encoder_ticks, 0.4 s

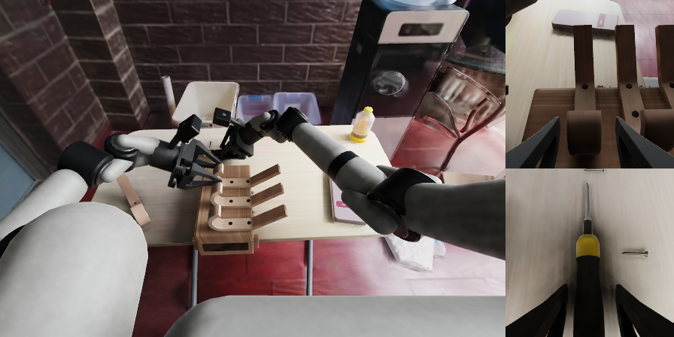R joints -31 -6 -29 -63 -21 15 -63, 608 148 15, 6 74 -67, 100 0 9, 40. L joints 9 61 11 -129 31 15 -76, 441 140 100, 2 -88 -47, -100 -2 1, 46. Torso joints 241. Base. Camera 65 58 497, 70 1 -71, 0 -100 -1
1691,1978,1720,1334,1813,2217,1336,40,2150,2737,2169,581,2398,2222,1186,46,241,0,0,2048

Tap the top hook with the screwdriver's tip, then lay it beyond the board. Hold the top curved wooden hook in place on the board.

1693,1977,1720,1334,1812,2216,1340,39,2148,2736,2167,583,2397,2221,1186,45,241,0,0,2048
